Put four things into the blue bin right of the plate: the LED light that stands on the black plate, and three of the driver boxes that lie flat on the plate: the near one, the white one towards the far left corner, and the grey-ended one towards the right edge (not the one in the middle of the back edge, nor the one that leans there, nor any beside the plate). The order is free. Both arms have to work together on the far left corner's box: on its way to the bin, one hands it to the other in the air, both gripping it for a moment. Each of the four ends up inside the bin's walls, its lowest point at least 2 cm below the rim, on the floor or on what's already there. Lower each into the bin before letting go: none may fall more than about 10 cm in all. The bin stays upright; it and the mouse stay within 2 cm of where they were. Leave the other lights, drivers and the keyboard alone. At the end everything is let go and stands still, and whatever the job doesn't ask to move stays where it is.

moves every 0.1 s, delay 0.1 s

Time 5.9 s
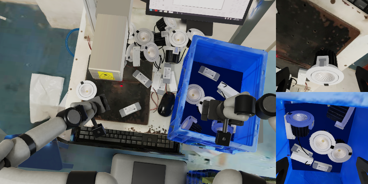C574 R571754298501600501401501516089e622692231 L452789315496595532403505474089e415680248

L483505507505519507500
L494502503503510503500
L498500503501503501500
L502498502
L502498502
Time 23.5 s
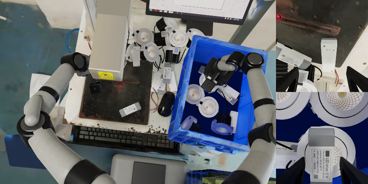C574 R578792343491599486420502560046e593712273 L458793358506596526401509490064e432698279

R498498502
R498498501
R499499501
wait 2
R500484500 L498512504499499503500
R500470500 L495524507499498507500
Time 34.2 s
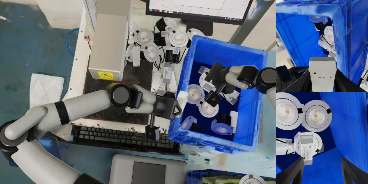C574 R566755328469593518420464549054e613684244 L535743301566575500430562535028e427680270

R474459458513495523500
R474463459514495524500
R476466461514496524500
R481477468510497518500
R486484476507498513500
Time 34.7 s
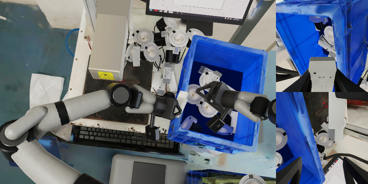C574 R552735311434567534439426528054e616674224 L535743301566575500430562535028e427680270

R494493488504499506500
R499500494
R501502499
R501501499
R501501499
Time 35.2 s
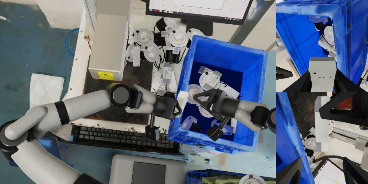C574 R550733307430562535443421524054e615673221 L535743301566575500430562535028e427680270

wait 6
R491508503
R481515507
R473522509499499500500
R469523509
R474521509
R478518507
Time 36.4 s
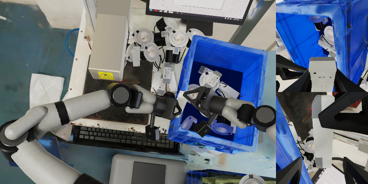C574 R540742312429561536444421525054e617679227 L535743301566575500430562535028e427680270

R489510504499500499460
R496505501499500499460
R500502500500500499460
R500501501500500499479
R500501501500500499480
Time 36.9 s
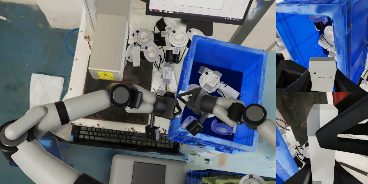C574 R537744313429561535444421525021e617682231 L535743301566575500430562535028e427680270

R500501501500500499480
hold
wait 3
L500500500500500500532
L500499500500500500532
L500500500500500500528
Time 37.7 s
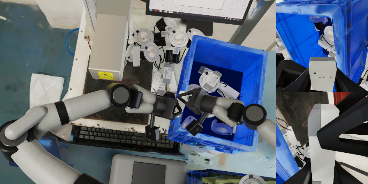C574 R537745313430562535443422526021e617682231 L535743301566575500429562535050e427680270

L500500500500500500509
hold
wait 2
R514496498 L494493500
R529492497 L488487500
R546509505496498487490 L477486500
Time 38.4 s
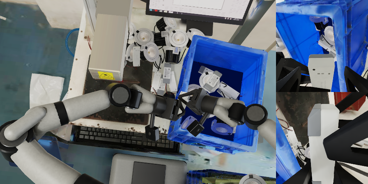C574 R541745312429562534443422526021e617682232 L533741301566576500429562535058e426678268

R553526514493496475490 L469490499
R547543517491494471490 L472495498
R538550516490492472490 L478499499
R534555516489492475490 L489500498
R532557515489493479490 L496500498
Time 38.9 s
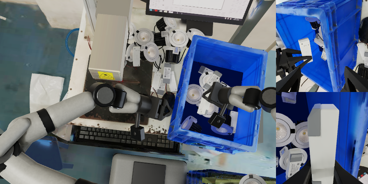C574 R567765319464592517412461528021e615687240 L522739301565576501429561534058e422674260

R526556512491494485490
R520553509493495489490
R508544505496497495490
R501536501e496530508 Le503495499
R497523499e499521503 Le503494499
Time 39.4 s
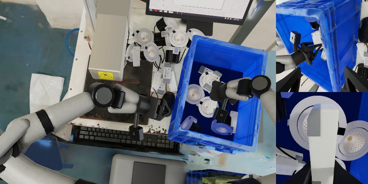C574 R577789324481598506405480526021e612700252 L522738300566575500429562535058e422674259

R497515498 L499499502
R496506498499499501531 L500500502
R498501500500499501531
R498500499500499500526
R499500499500500500507
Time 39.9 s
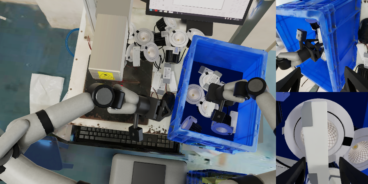C574 R576793323481598505405480526049e612705253 L522739300566575500429562535058e422673259

hold
hold
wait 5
R500487500
R500475500
R502454501
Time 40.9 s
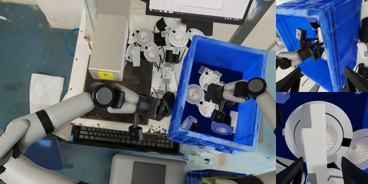C574 R576789323480598504406479526050e612702252 L522738300566575501429562535058e423673259

R505443500
R507437498
R507437498
R506448497
R505458497
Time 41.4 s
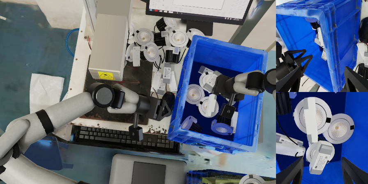C574 R578761323480598506406479526050e613688248 L522738300566575501429562535058e423673259

R503478497
R501493497
R501501497
R500501498
hold
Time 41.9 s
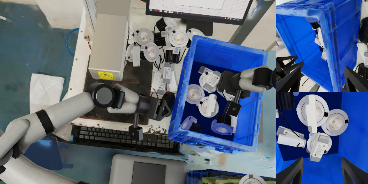C574 R578755323481598506406480526050e613683246 L522738300566575501429562535058e423673259

R500501498
hold
hold
hold
hold
hold
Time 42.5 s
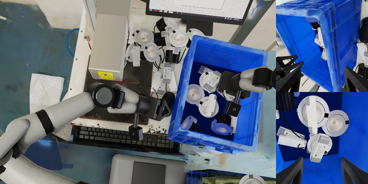C574 R578755322481598506406480526050e613683246 L522738300566575501429562535058e423673259

hold
hold
hold
hold
hold
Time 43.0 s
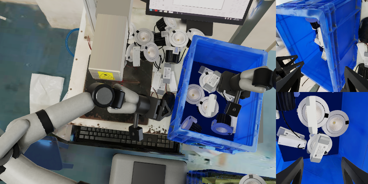C574 R578755322481598506406480526050e613683246 L522738300566575501429562535058e423673259

hold
hold
hold
hold
hold
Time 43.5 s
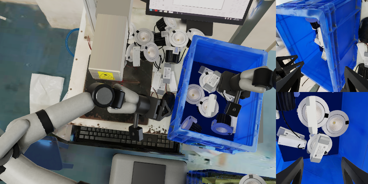C574 R578755322481598506406480526050e613683246 L522738300566575501429562535058e423673259

done
